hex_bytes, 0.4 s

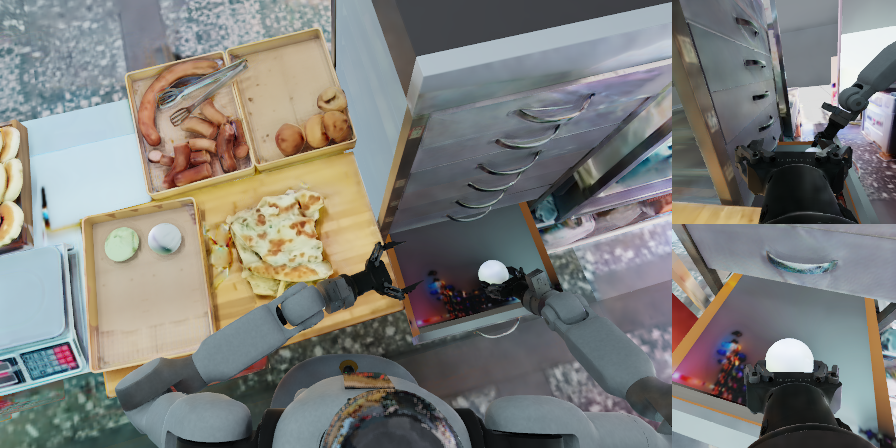R 454 1360 290, -27 82 50, 88 0 48, 78. L 188 1107 269, 89 21 41, 39 11 -91, 99. Camera 1241, 0 95 31, 100 0 0

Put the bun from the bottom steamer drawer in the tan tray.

B0B72D4797E781D7F63F780080080080080080004C
